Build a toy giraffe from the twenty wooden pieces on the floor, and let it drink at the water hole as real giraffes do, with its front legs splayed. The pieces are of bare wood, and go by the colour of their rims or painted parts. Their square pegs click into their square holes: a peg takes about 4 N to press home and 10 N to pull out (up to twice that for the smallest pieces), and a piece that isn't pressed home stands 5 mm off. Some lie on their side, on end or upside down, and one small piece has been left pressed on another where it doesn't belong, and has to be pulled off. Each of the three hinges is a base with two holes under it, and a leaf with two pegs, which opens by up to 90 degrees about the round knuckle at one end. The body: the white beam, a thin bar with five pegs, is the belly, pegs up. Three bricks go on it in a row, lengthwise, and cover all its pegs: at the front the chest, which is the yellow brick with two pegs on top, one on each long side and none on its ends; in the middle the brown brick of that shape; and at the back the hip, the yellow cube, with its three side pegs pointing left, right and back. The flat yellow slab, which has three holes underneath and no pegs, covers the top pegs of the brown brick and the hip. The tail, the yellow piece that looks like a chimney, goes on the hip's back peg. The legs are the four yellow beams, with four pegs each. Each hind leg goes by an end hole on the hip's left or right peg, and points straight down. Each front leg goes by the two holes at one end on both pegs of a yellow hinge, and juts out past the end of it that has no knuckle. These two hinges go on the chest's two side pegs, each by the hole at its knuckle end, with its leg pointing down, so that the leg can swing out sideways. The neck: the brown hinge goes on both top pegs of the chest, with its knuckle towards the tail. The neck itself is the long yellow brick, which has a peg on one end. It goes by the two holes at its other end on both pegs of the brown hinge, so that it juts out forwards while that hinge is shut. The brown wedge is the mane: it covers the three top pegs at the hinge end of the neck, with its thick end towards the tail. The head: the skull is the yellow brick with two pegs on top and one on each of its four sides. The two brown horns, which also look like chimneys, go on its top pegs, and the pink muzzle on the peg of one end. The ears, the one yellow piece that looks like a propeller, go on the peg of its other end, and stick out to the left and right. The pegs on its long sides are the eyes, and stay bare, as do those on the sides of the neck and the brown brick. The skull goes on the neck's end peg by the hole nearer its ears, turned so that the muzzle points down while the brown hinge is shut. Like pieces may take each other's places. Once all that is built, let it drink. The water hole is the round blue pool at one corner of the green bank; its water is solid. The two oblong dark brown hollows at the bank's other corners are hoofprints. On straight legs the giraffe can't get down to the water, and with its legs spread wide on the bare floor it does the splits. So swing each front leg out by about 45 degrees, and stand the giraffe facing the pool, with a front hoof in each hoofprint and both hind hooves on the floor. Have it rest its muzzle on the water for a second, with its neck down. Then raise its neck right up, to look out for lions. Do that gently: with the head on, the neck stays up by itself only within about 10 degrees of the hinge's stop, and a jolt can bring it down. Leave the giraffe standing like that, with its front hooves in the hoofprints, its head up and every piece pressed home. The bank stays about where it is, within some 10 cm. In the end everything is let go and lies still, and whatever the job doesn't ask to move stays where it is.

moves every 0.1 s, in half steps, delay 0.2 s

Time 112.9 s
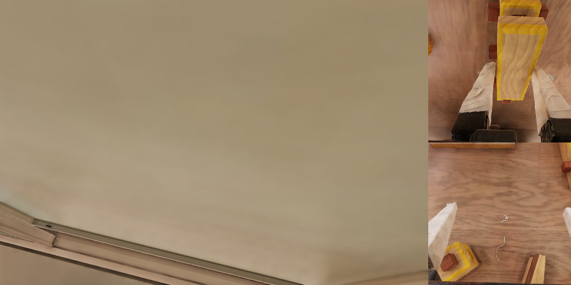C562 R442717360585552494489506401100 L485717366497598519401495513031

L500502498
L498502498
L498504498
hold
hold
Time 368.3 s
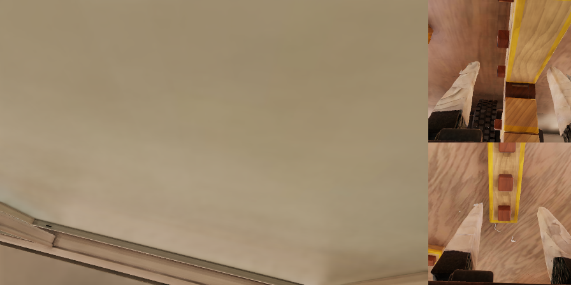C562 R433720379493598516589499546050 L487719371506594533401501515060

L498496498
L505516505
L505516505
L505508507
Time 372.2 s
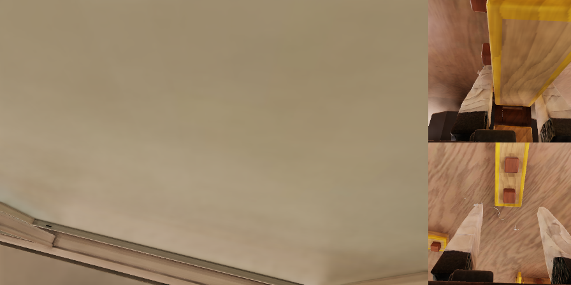C562 R433716375492599515588500547050 L483714372506593537401500515031

R498504502 L506416434508492509490
R498504502 L509428427508492509490
L513454416508490509490
L517472407508488511490
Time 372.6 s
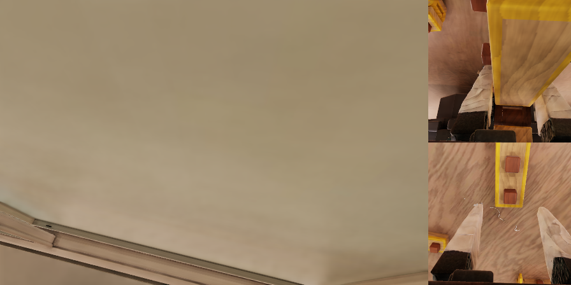C562 R433717375492599514589500547050 L486701362501591542401496511031

L515482420505490507490
L510484437505492505490
L499484472505496505490
L496488491
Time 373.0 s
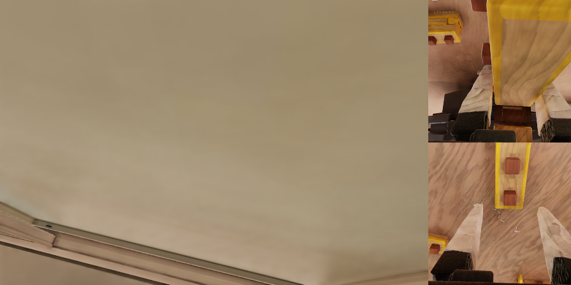C562 R433718375492599515588500547050 L490698347495588546400492505031

L494488503
L495488505
L494490503
L494492501
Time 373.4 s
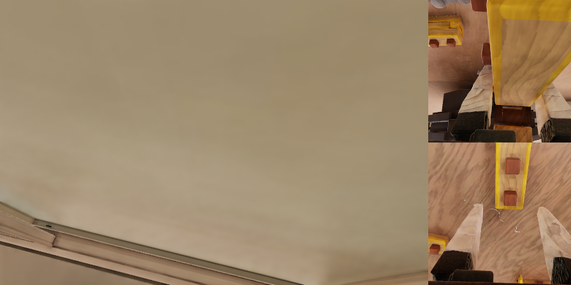C562 R433718375492599514588500547050 L491697344493588547400491503031

L496494501
L498496500
hold
hold
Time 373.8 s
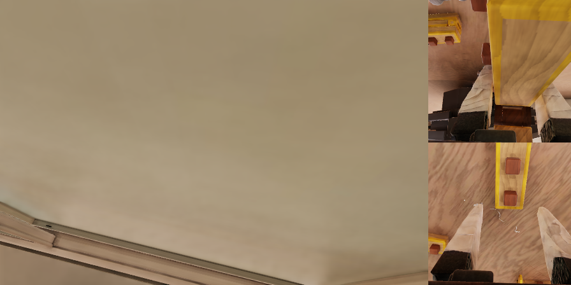C562 R433718375492599514588500547050 L490696344493588547401490503031

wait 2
R498516502502502500500
R497530505
R495528507504500499500
R498524511
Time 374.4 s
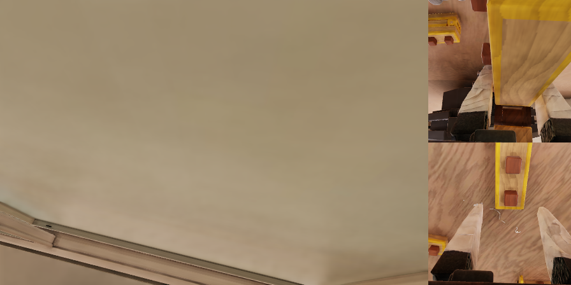C562 R433720375493599514589500546050 L490696344492588547401490503031

R497522507
R499520506
R499512506
R499510506
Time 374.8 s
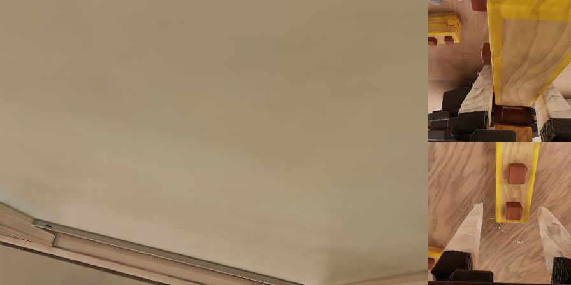C562 R432724376493599515589499546050 L490696344492588547401490503031

R499512504
R499514504
R501514504
R499512506
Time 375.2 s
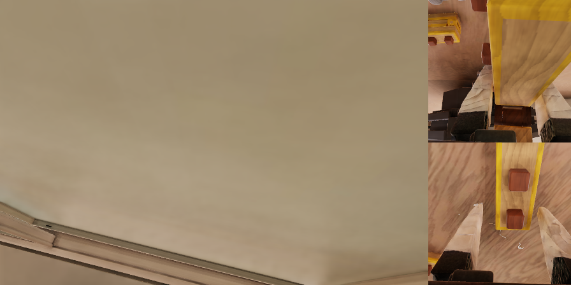C562 R432727376493599515589499546050 L490696344492588547401490503031

R499506504500500500460
R499502504500500500460
R500500502500500500464
R500500502502500500470
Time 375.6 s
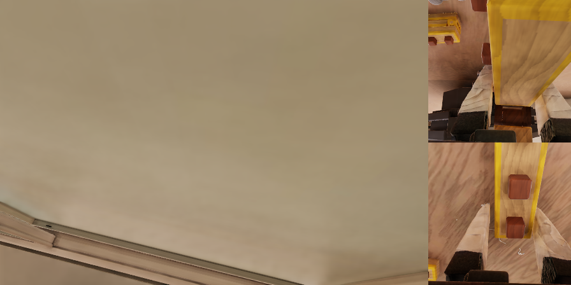C562 R432729377493599516589499546034 L490696344492588547401490503031

R500498502502500500470
R500500500500500500470
hold
hold
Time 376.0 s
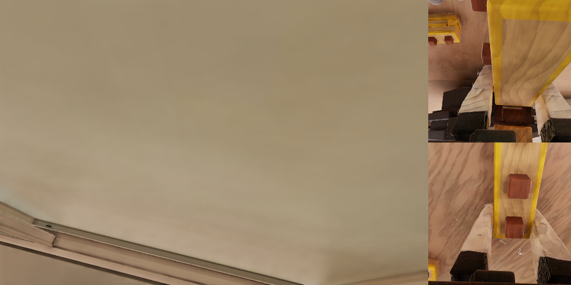C562 R432729377493599516589499546031 L490696344492588547401490503031

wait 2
R502482498
R503464495
R511446494499496492490
R518436486497490482490
R527442481496482468490
R534452473496476456490
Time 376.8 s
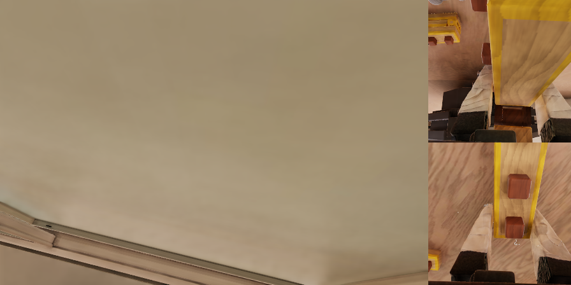C562 R433722377496599516588495548031 L490696344492588547401490503031

R537460469491474453490
R535462469487474454490
R539462470485474452490
R539464470483476454490
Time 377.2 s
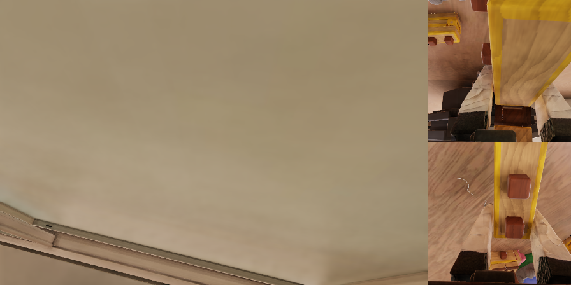C562 R442714372526596513571472564031 L490696344492588547401490503031

R539466468479478455490
R541466468477478453490
R541466468475480454490
R541468468473482454490
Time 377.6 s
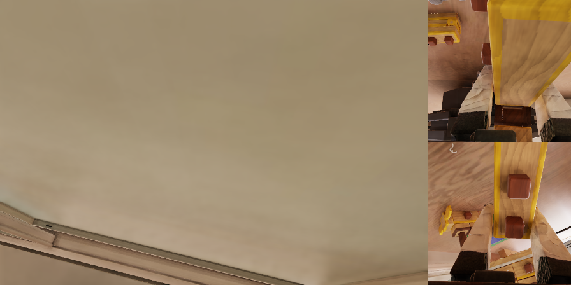C562 R451706368556582510545460580031 L490696344492588547401490503031

R541468470469484453490
R541470472469486455490
R544470475469488455490
R548468477467488453490
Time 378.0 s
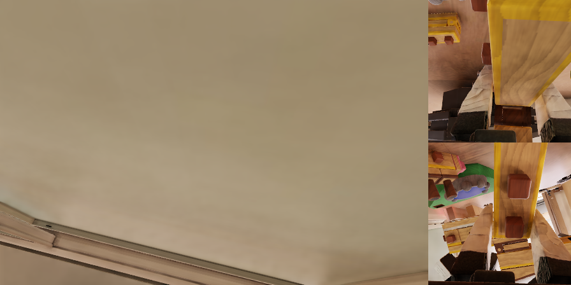C562 R460699361581559504520467592031 L490696344492588547401490503031

R549474481470492461490
R552482482478496470490
R544492494486496482490
R536498497495498493490
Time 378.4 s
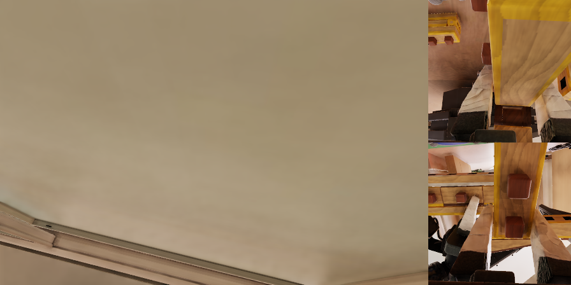C562 R469693356594534499506485599031 L490696344492588547401490503031

R520500500
R510500500
hold
hold
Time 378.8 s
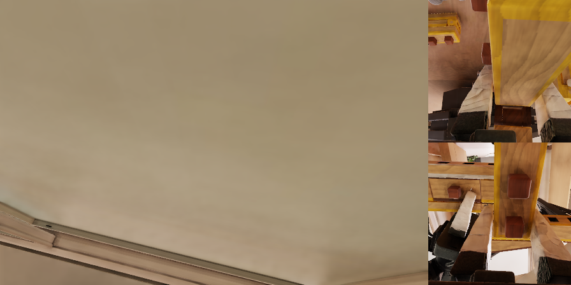C562 R474692356596529499504489599031 L490696344492588547401490503031

hold
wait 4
R504498497
R509498492500498498490
R511498492
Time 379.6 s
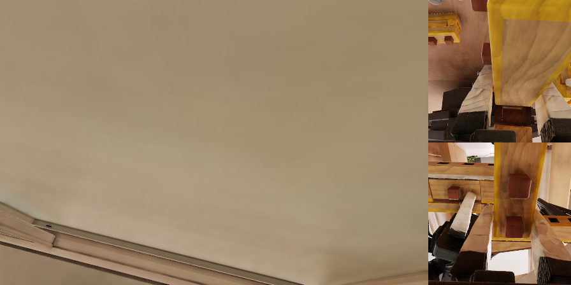C562 R474692356596529499504489599031 L490696344492588547401490503031

R509500496
R508500500
R506500501
hold
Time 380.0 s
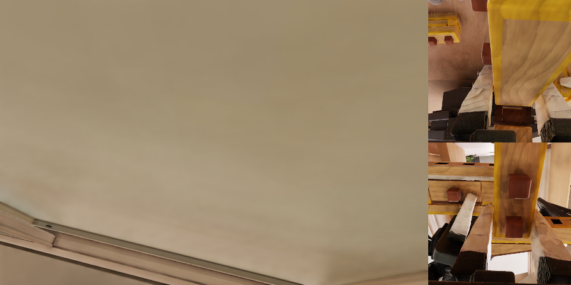C562 R476692355596528500503489599031 L490696344492588547401490503031

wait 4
R502502500
R504502499
R504502499
R504500501
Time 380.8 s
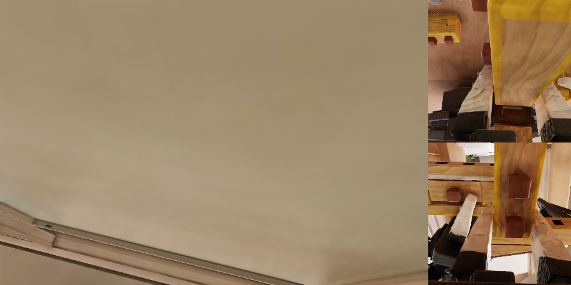C562 R477692355596528500503489599031 L490696344492588547401490503031

R504500501
R504500501
R504500501
R504500501
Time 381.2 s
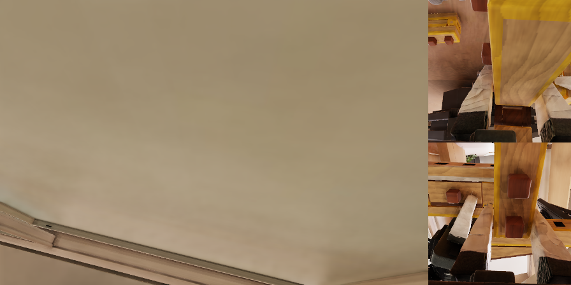C562 R478693355596528500503489599031 L490696344492588547401490503031

R508500500
R512502500
R508500500
hold
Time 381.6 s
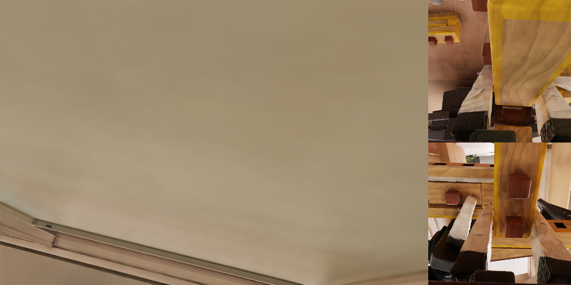C562 R479693355596528500503489599031 L490696344493588548401490503031

hold
hold
R506500501501500496490 L490496502
R513498502500502492490 L482494503501498504490
R514498501499502494490 L478494502
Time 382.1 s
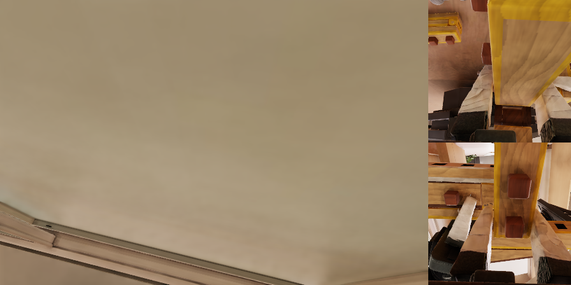C562 R480693355596528500503489599031 L490696344493588548401490504031

R514496501 L472492501501496506490
R511496502 L474492501501494506490
R509494502 L476492502501496508490
R509494502 L476490502500496508490
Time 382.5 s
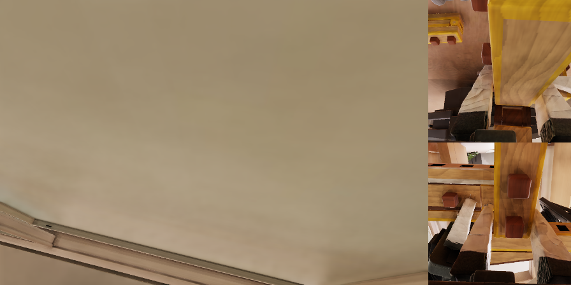C562 R481693355597526498505489599031 L490696344495588548400491504031

R509494502 L476490502500496508490
R502494502 L482492503501496506490
R498496500500498500490 L488494502501498506490
R494498499 L492496501
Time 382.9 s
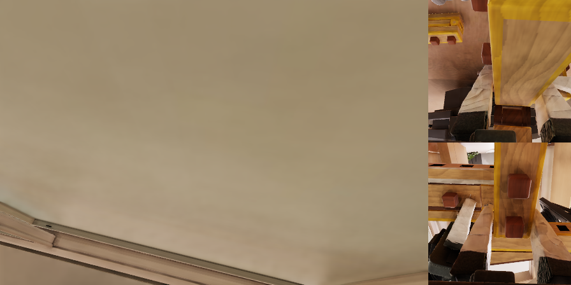C562 R481693355597526498505489599031 L490696344495588548400492504031

R489498498500498502490 L498498498498498502490
R487500496 L503498495
R487500496499500504490 L509500494
R487502496 L513502495500502498490
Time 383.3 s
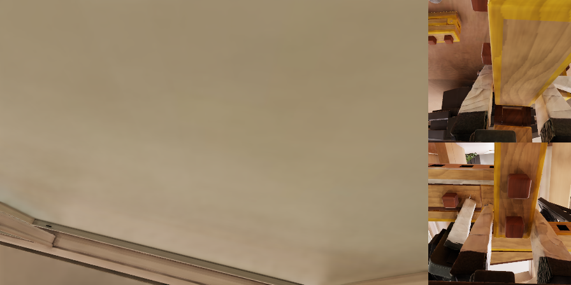C562 R480693355596526500504488599031 L490696345493588548401490503031

R489502498 L511502496
R492502500 L512502498
R494502499 L512504498
R494502499 L512504498
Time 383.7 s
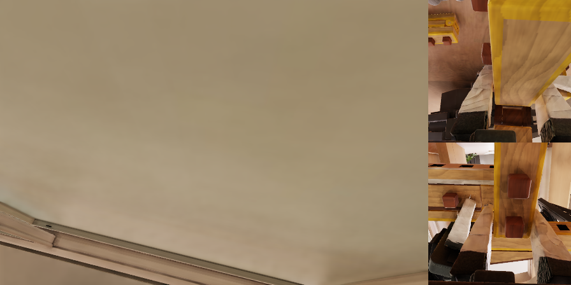C562 R480693354596527500503489599031 L489696344491588547401489503031

R492502500 L514504499
R494502499 L514504499
R494502499 L511504496
R494504501 L512504498
R496502501 L510502500
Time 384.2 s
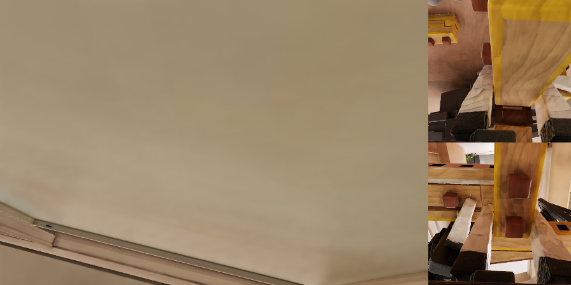C562 R480693354596527500503489599031 L489696344491588547401489502031

R496502503 L508500500
R496502503 L508500500
R496502501 L509500502
R498502502 L506500501
R496504503 L506502501
R496504503 L507502503
R498504500 L507502503
R498502500 L507502503
L507502503
R498502500 L507502503
R498502500500500502520 L504500501
R500500500500500500520 L500500500500500500490
R486496501500500500516
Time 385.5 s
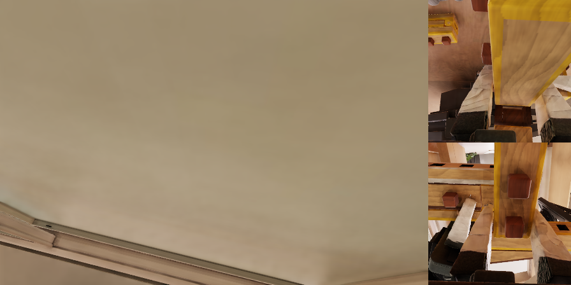C562 R479692354596527499504489599032 L489695344491588547401489503031

R482482499 L477498496500492508490
R463486499 L471492497498492509490
R452494495497500494500 L471492497500494508490
R471536499 L477494498499496506490
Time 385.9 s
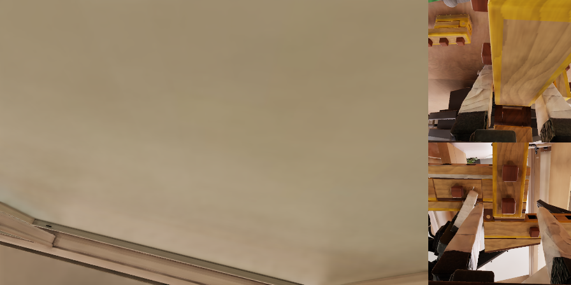C562 R474693355596529500504488599049 L493697344496588547400493505031

R495572505498502498500 L488498500
R518570511 L494500499
R530550519
R526524507499500494500
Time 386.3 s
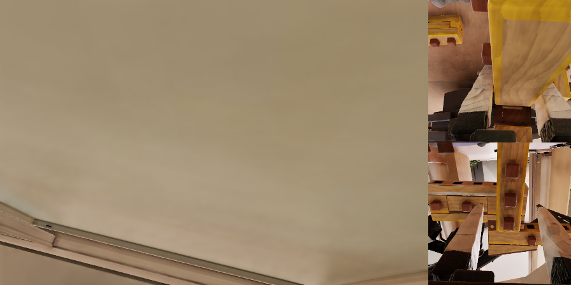C562 R467701356595530498505489599049 L490696344493588547401490503031

R520504500497500494500
R518496497497500494500
R517494495497500494500
R518492497497498494500
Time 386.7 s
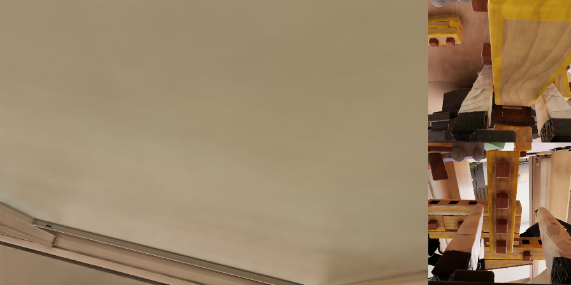C562 R468707358595530498506488599049 L490696344492588547401490503031

R518492497497498494500
R511494496
R505498495
R504498497
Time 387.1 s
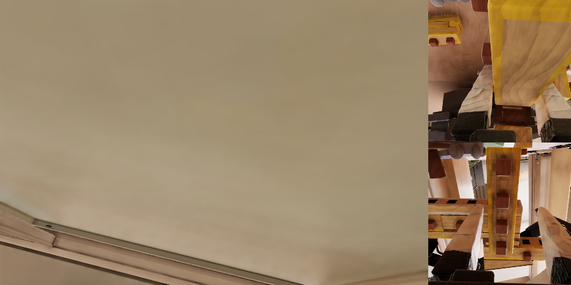C562 R470706358596529498505489599049 L490696344492588547401490503031

hold
hold
hold
hold
